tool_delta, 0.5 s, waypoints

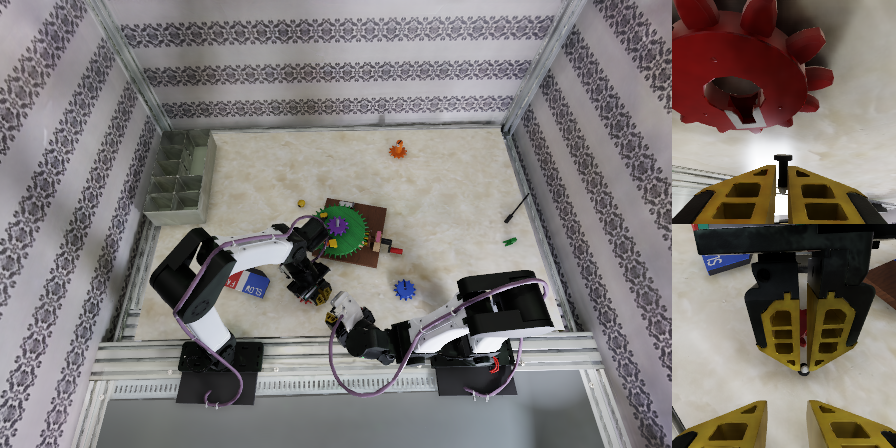R -13 907 270, -65 47 60, 68 0 73, 19. L -41 928 313, 41 86 -31, 68 -6 73, 4. Camera 957, -1 87 50, 100 1 0

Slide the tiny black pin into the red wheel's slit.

R500500500500500500499 L498488502505498497496
